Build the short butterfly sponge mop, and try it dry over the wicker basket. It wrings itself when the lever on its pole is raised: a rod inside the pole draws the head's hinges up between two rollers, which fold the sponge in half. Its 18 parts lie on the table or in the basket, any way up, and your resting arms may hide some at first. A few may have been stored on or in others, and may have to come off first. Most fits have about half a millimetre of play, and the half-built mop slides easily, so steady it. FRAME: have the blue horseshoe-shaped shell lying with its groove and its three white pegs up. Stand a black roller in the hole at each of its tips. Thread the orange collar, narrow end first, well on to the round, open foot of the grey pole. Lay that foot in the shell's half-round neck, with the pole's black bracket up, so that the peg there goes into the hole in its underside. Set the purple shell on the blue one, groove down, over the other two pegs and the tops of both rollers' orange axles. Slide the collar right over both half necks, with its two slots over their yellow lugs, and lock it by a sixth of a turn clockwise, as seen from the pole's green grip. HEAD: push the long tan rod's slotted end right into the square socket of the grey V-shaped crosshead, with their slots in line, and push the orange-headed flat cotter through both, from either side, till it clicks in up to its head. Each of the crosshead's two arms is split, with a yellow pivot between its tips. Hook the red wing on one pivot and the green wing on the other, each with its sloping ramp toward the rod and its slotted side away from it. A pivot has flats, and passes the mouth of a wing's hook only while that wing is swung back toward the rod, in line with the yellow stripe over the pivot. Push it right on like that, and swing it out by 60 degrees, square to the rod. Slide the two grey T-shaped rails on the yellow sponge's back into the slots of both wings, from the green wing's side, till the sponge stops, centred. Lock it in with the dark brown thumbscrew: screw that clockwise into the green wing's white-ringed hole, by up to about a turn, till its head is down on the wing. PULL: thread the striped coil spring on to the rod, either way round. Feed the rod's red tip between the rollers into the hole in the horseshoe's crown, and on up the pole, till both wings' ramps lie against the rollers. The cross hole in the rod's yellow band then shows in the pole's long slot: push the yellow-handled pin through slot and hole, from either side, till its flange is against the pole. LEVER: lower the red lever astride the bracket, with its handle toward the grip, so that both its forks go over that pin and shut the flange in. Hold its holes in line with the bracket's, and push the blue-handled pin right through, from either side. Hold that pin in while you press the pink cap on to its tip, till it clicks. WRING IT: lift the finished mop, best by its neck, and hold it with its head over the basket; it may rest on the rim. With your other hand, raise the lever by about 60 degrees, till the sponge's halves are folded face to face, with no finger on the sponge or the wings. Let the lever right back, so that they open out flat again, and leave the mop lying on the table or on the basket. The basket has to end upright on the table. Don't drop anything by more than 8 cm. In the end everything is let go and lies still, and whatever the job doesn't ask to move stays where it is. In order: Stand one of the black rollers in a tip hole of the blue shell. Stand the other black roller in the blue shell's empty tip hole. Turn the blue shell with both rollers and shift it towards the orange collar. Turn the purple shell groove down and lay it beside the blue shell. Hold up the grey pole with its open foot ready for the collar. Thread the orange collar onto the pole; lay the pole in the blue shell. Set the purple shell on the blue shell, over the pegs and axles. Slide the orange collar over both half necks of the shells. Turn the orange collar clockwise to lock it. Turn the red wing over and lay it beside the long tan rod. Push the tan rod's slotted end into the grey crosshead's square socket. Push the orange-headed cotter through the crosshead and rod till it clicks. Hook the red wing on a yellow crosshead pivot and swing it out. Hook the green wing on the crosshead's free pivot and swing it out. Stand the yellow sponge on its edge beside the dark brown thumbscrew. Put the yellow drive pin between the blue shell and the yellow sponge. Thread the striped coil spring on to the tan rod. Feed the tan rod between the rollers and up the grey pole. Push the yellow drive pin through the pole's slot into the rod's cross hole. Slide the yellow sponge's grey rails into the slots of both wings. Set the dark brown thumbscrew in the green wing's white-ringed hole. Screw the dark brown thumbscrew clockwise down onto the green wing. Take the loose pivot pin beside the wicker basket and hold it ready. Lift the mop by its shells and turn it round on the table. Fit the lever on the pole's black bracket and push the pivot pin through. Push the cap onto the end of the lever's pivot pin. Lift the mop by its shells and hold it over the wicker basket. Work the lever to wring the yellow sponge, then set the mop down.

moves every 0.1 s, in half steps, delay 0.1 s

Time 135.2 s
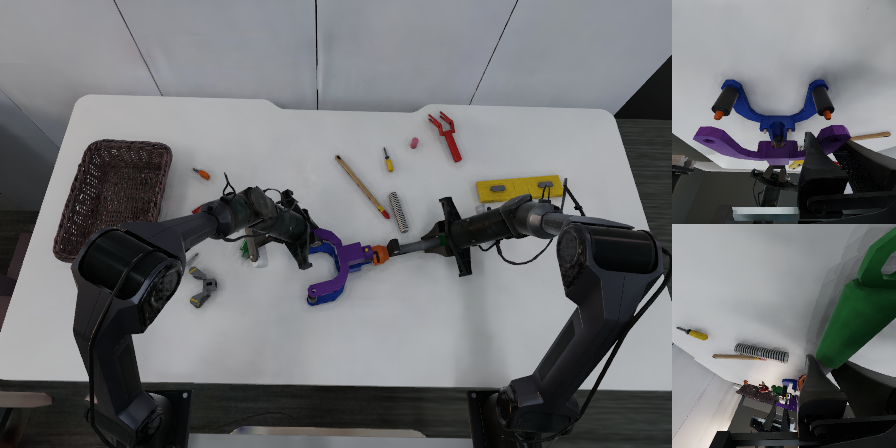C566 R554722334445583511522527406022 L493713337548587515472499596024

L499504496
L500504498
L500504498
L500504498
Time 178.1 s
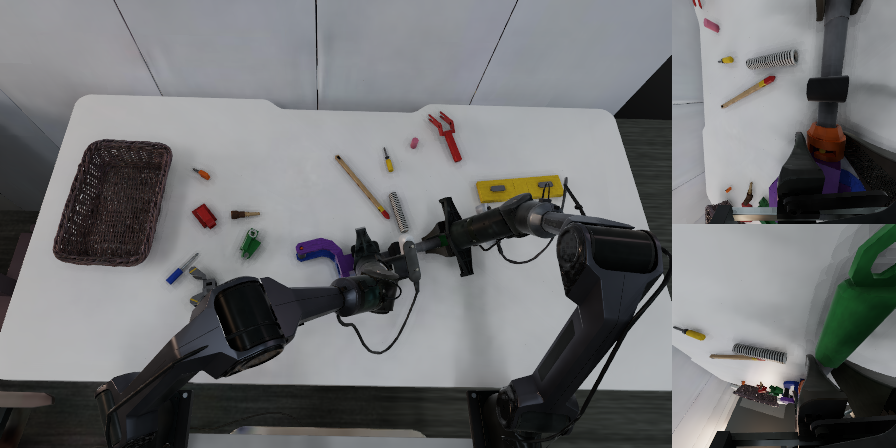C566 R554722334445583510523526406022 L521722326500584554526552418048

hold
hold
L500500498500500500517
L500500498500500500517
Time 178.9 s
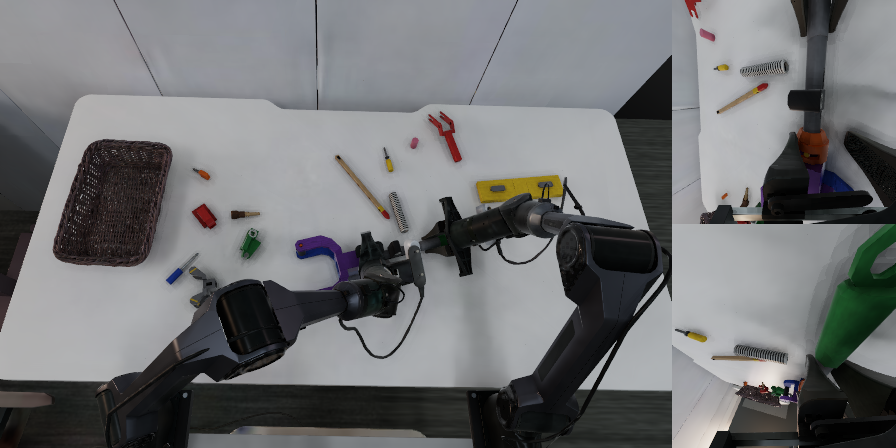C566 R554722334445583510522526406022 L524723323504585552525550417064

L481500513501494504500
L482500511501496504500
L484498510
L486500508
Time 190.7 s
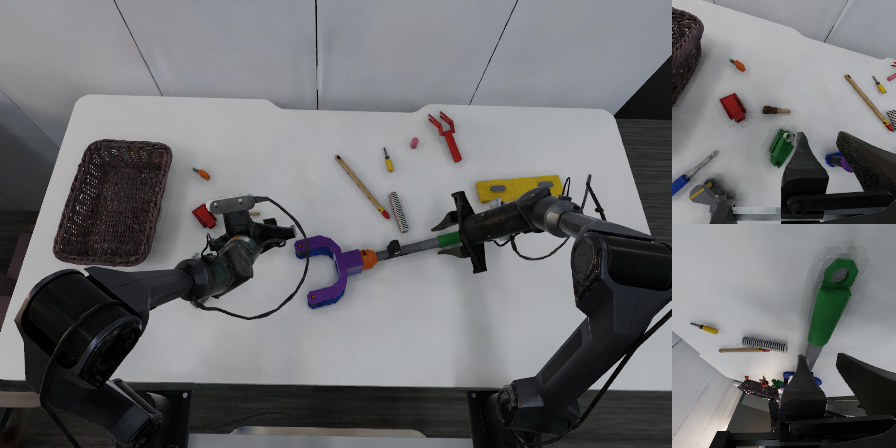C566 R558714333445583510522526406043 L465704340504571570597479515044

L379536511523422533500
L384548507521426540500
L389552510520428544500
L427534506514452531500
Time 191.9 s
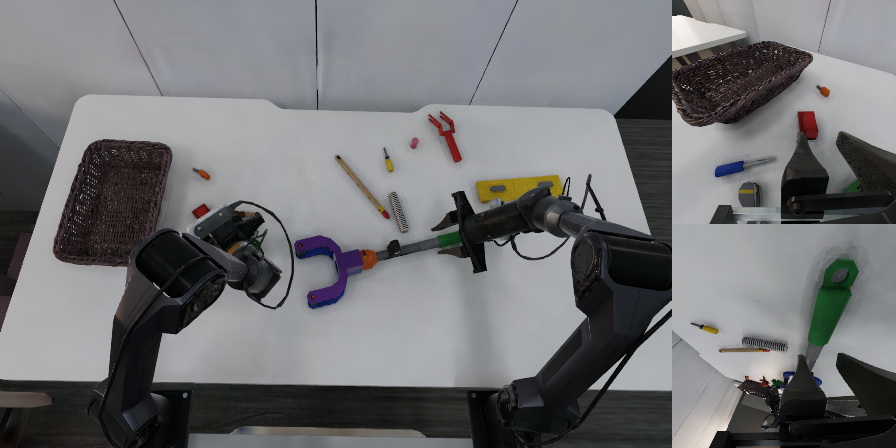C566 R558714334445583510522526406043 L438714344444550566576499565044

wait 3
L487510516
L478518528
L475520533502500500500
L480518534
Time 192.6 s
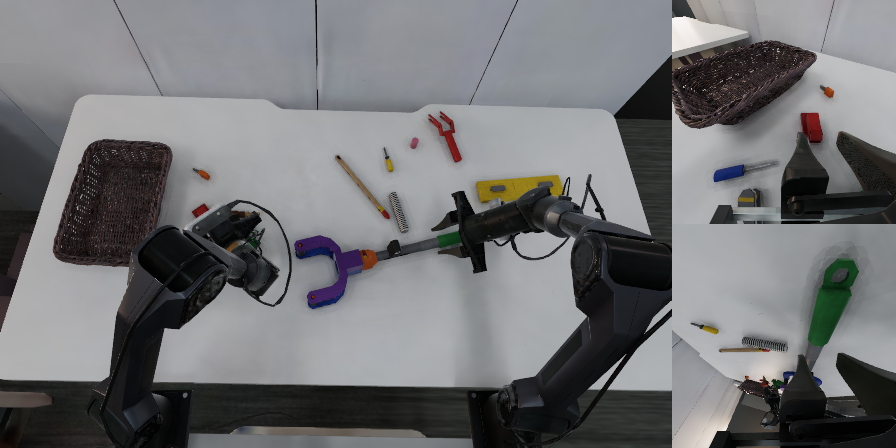C566 R558714334445583510522526406043 L436715346443550565575500566044

L485518529
L488516526
L495512520
L496510517
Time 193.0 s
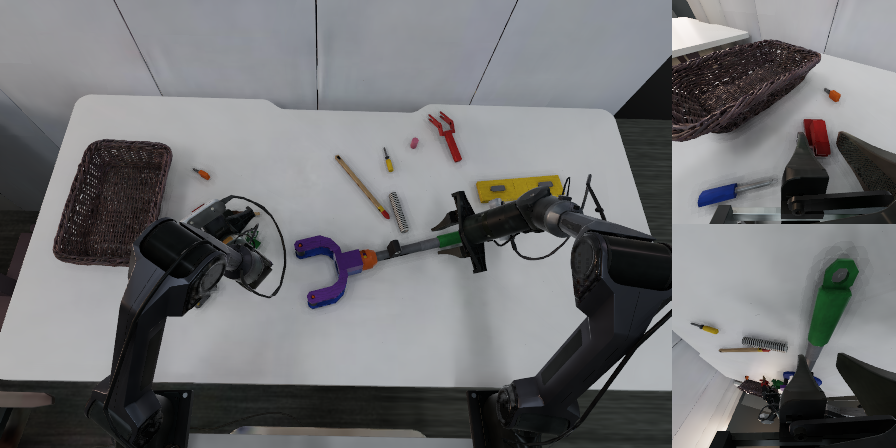C566 R558714334445583510522526406043 L432718350442549565575499566044

L496510517
L494512518
L494512518
L496512517
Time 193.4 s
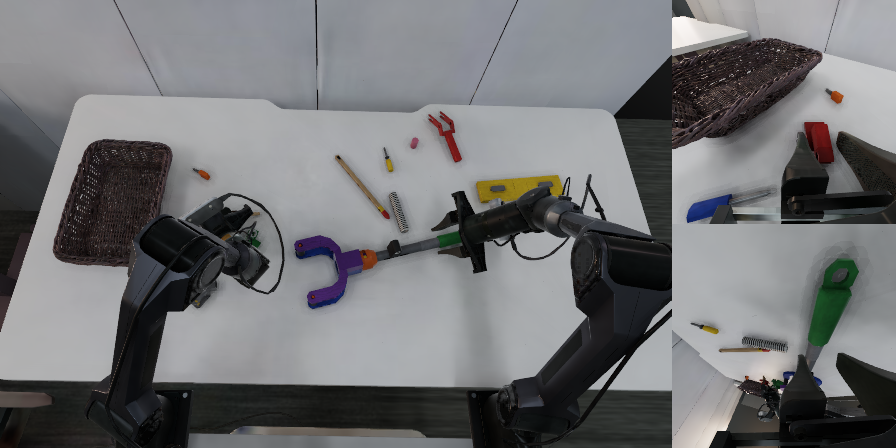C566 R558714334445583510522526406043 L431719352443549566575499566044

L499508513
L502504510
L504504507
L504502507
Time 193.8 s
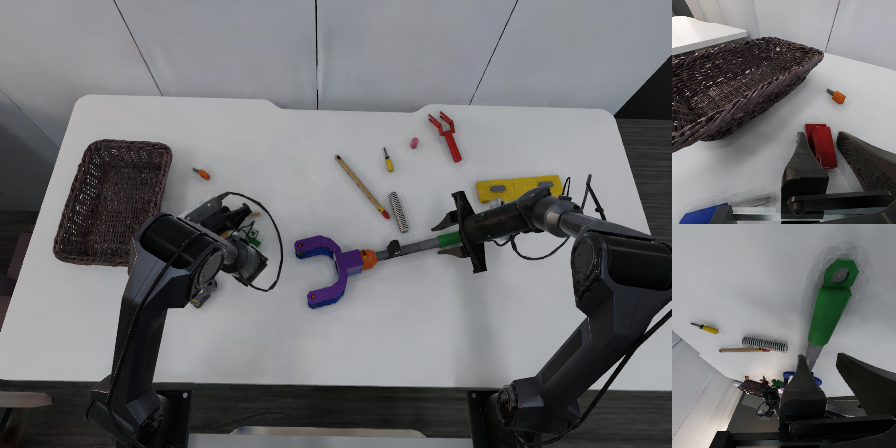C566 R558714334445583510522526406043 L430720353443549566575499566044

L504502507
L503502505
L503502505
L503502503
hold
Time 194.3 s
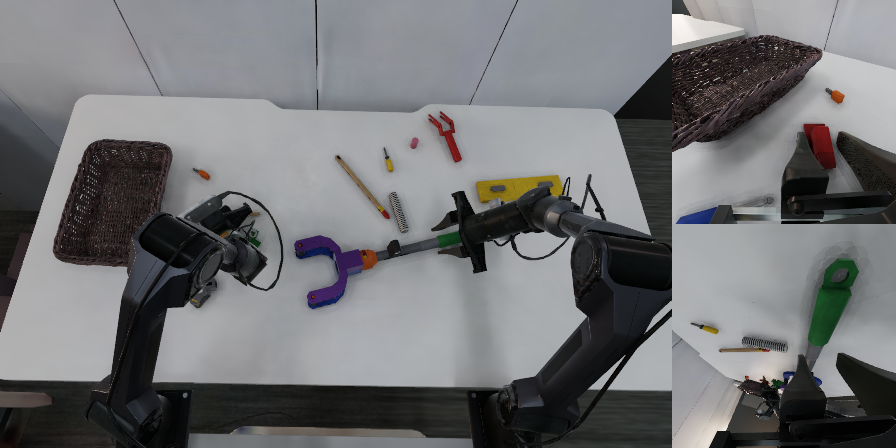C566 R558714334445583510522526406043 L430720353444550566576499565044

hold
hold
L500500500500500500460
L500500500500500500460
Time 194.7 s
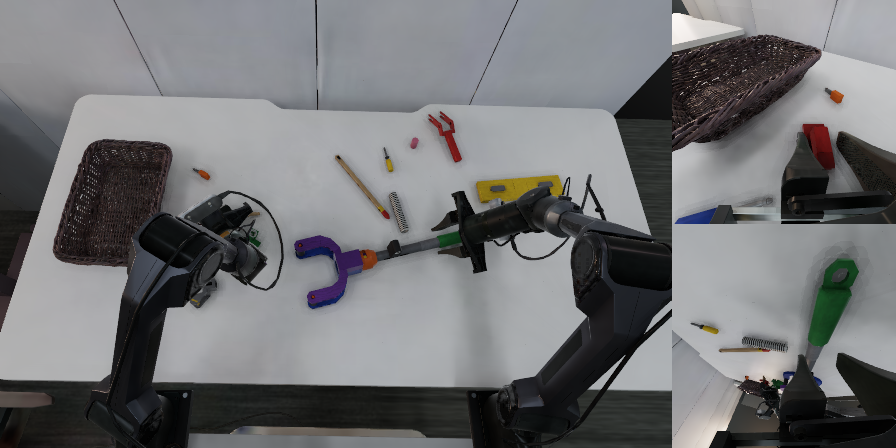C566 R558714334445583510522526406043 L430720353444550566576499565036

L500500500500500500473
L500500498500500500484
L500500498500500500484
L500500500500500500484
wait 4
L500474500
L502450500
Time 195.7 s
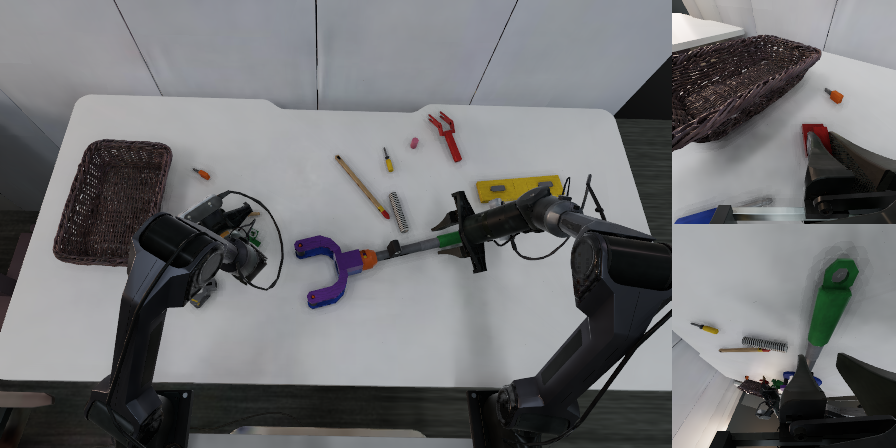C566 R558714334445583510522526406043 L431720354444550566576498565017

L535430508508510490490
L566422514515518480490
L594428519521524470490
L612430525524530465490
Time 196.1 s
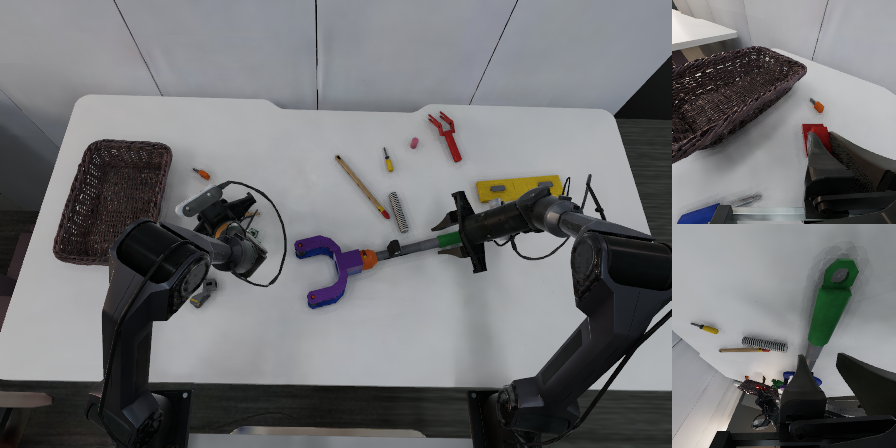C566 R558714334445583510522526406043 L436710356451550572579490561017

L619432527523530461490
L619430529523530461490
L620428531523528459490
L622422535523528459490
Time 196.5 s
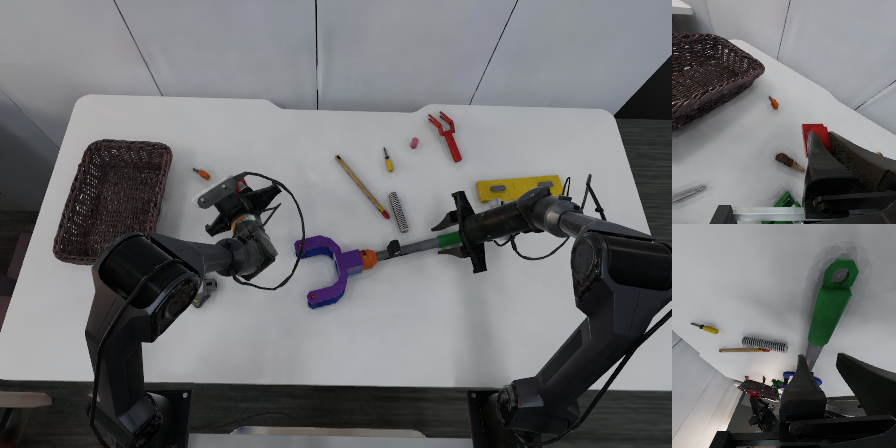C566 R558714334445583510522526406043 L455700360474548584583466545017

L624420534521528460490
L624418532521528462490
L623418530519526462490
L623418530517526463490
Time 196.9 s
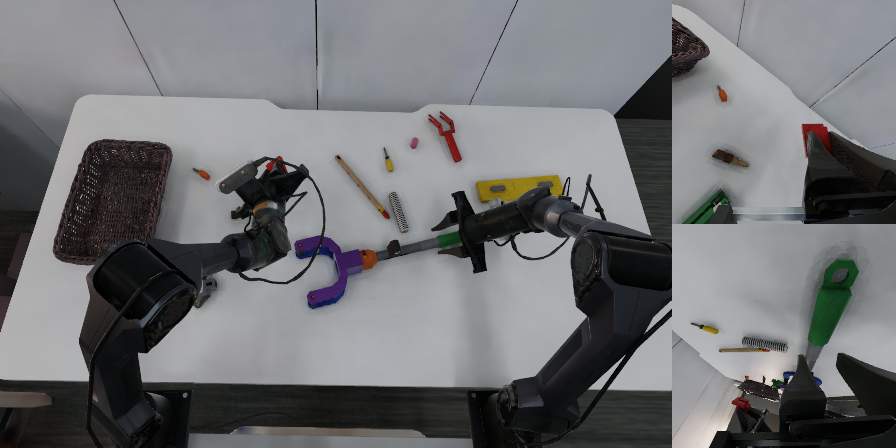C566 R558714334445583510522526406043 L477688367500541591577442526017

L623416530517526463490
L623418528516526465490
L622424526514526467490
L622430524512526468490
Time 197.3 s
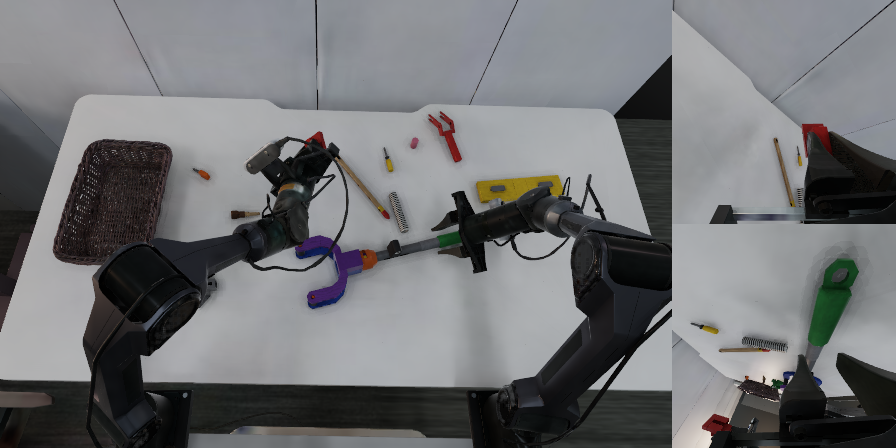C566 R558714334445583510522526406043 L494677372517532593567427513017

L620430525513526470490
L620428525513526470490
L582450514510518481490
L545472505504510491490
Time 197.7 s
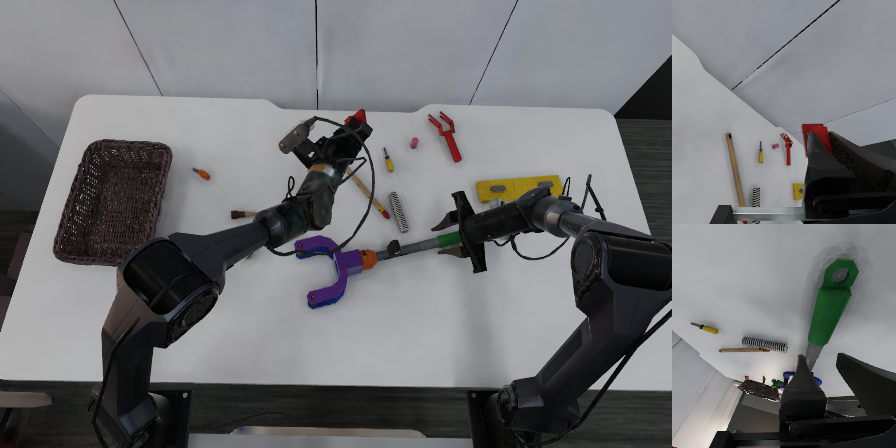C566 R558714334445583510522526406043 L512666377534521591554416499017

L516490500
L508494498
L506494499
L506492499
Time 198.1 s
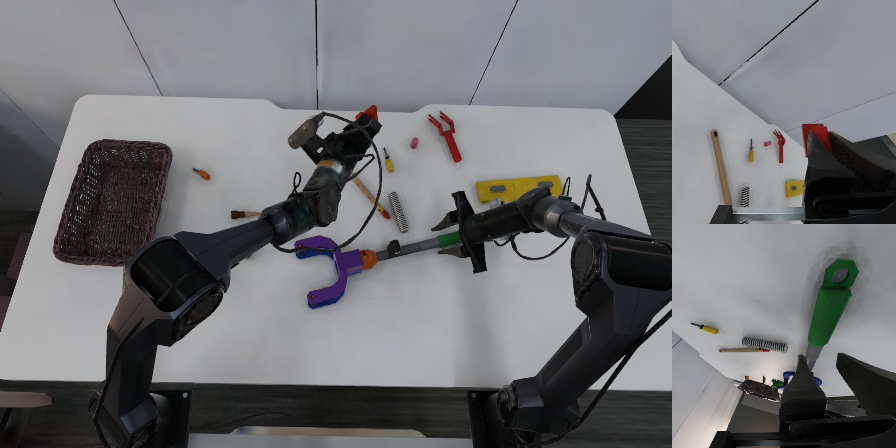C566 R558714334445583510523526406043 L516665377537520590552415498017

L504492499
L504494499
L502496500
L502496500
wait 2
R495454505518496497500
R490408511533492493500
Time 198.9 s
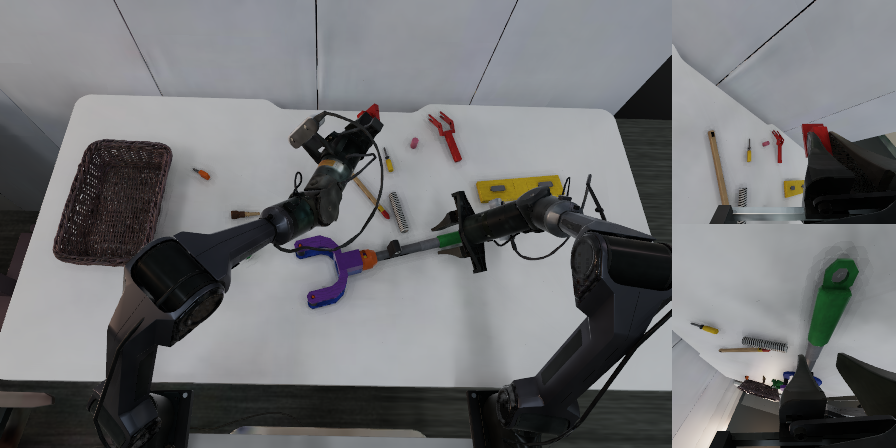C566 R559714334445583511523527406043 L516664377538520590552415497017

R489376515545488490493
R488368518549488489493
R487370516549486489492
R487372514549486489495
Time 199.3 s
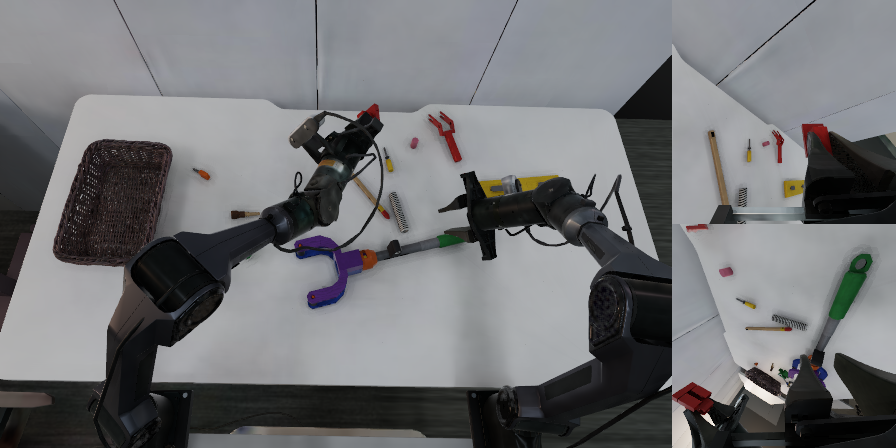C566 R558694337447580529528548417035 L516664377538520590552415497017

R485370514548486488500
R484366519550484487500
R478364528552482487500
R475366533552480485500
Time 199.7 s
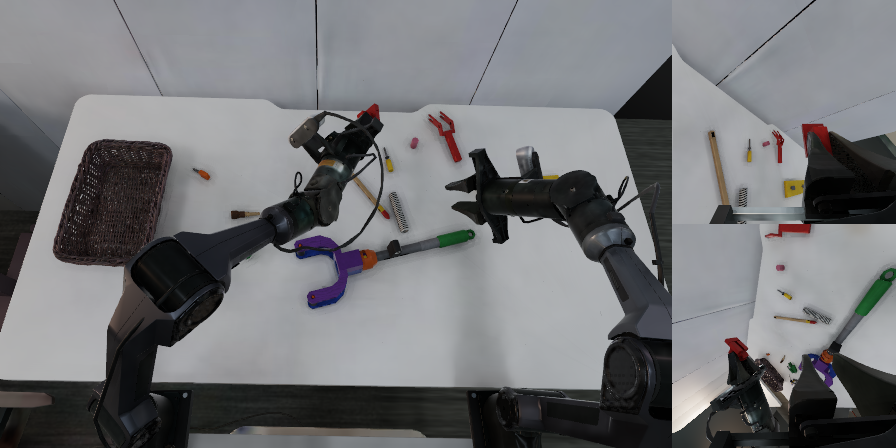C566 R556672340449573546537567435032 L516664377538520590552415497017

R459380550550470479500
R448394563547464473500
R432434581541456467500
R422476597534452462500
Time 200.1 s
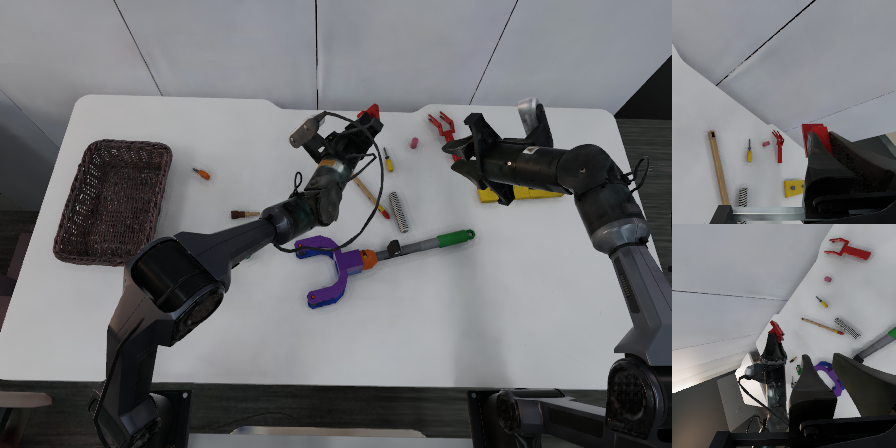C566 R549652349448564557554576463032 L516664377538520590552415497017

R417510604531452459500
R417526604528456458500
R419540601526460458500
R421550603527464460500
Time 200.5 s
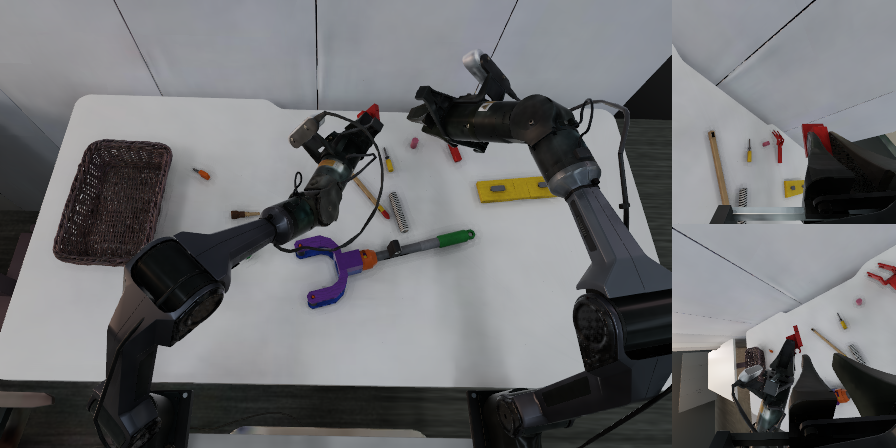C566 R537653366448567553575565492032 L516664377538520590552415497017

R448538569518476475500
R474520536511488487500
R491500515507496496500
R496492509508498498500
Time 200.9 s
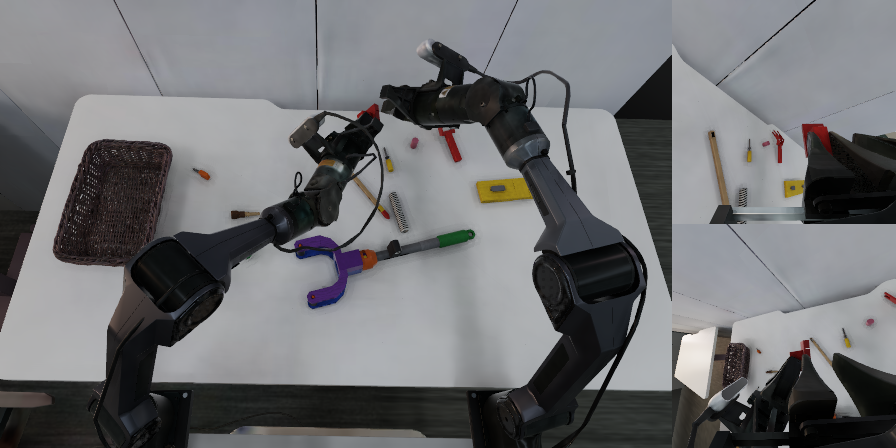C566 R529660376450570551584554506032 L516664377538520590552415497017

R496494507506498499500
R494496508506498499500
R494496508
R495498505
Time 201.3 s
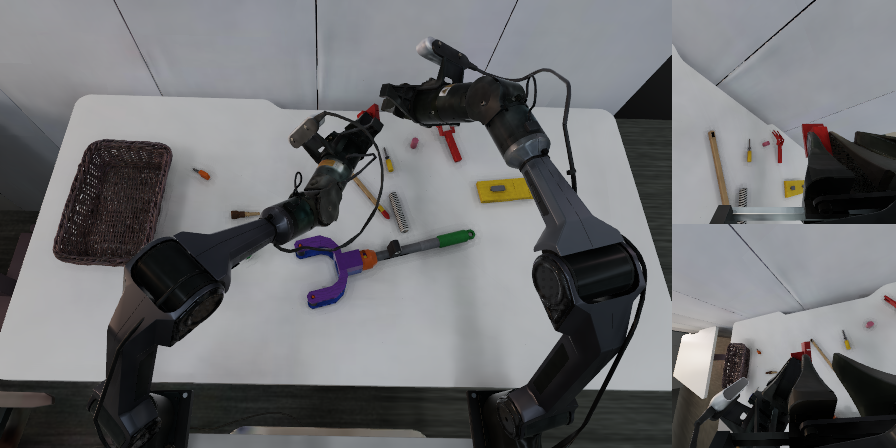C566 R529659376450570552584554508032 L516664377538520590552415497017

hold
hold
hold
hold
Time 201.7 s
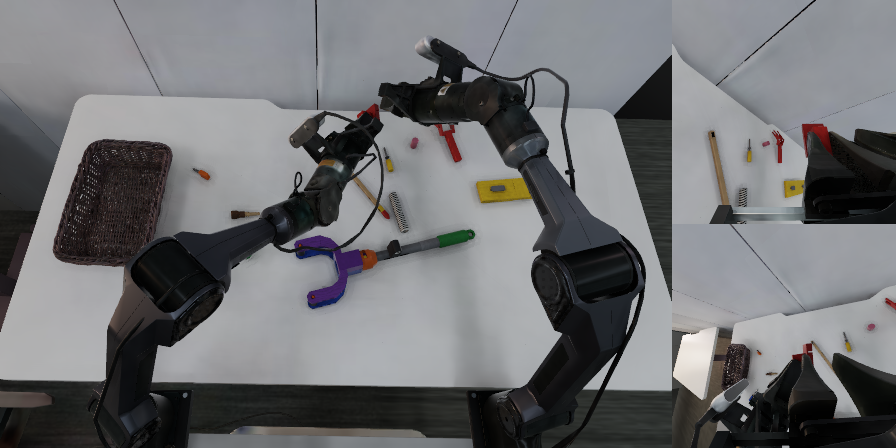C566 R529659377450569552584554509032 L516664377538520590552415497017

hold
R490510509
R480518518
R478520518
R482520517500500502500
R485514514
